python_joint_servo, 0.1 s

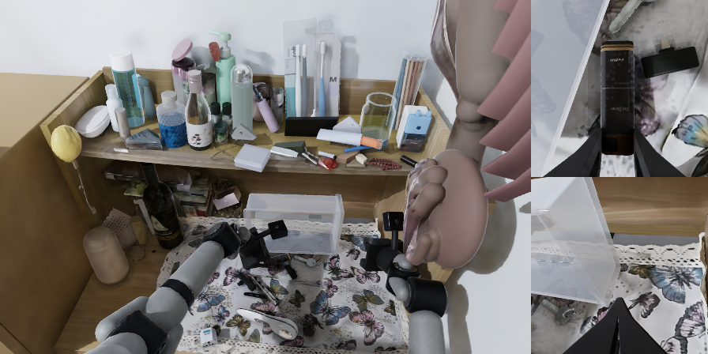R joints 5 9 10 -117 8 50 -22, 586 -211 131, 84 29 -46, 23 -96 -18, 0. L joints -30 6 -26 -62 -23 28 -59, 584 41 23, 17 -48 -86, -94 -35 0, 22. Camera 29 19 803, 76 4 -65, 7 -100 2
right.servo_j([0.096, 0.153, 0.173, -2.041, 0.140, 0.867, -0.392])
right.gripper.move(0.000)
left.servo_j([-0.520, 0.103, -0.452, -1.090, -0.403, 0.497, -1.030])
left.gripper.move(0.022)

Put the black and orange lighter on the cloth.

left.servo_j([-0.522, 0.084, -0.442, -1.060, -0.420, 0.477, -1.021])
left.gripper.move(0.008)
